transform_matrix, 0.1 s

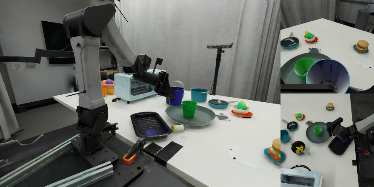R 387 -49 148, 60 -73 -31, -76 -65 4, 65. Camera -155 -383 327, 68 69 -26, 70 -71 -3
matrix: 0.234 -0.762 0.603 0.387 -0.212 -0.645 -0.734 -0.049 0.949 0.044 -0.313 0.148; gripper: 0.065

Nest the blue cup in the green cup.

matrix: 0.224 -0.718 0.659 0.440 -0.211 -0.696 -0.686 -0.052 0.951 0.015 -0.307 0.157; gripper: 0.060
